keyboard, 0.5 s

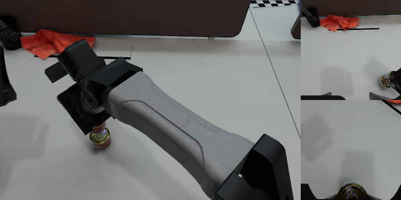R -133 499 328, -42 81 41, 70 0 72, 51. L -302 360 295, 5 69 72, 100 0 -7, 73. Camera 603, 0 78 62, 100 0 0

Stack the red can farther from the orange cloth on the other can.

R> f7 x13
